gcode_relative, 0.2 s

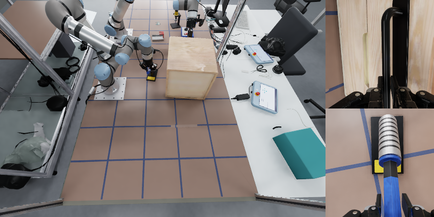R 344 -303 142, 1 9 -100, 98 -19 0, 33. L 675 -101 256, -6 -64 -76, -7 -76 64, 15. Camera 424 -1124 996, 2 48 -88, 100 -2 2

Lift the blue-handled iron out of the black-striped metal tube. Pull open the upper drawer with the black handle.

T1 G91 G1 X0.2 Y-0.7 Z0.5 A0.0 B0.0 C0.0 S0.2
T2 G91 G1 X3.0 Y27.1 Z-0.2 A0.0 B0.0 C0.0 S15.2
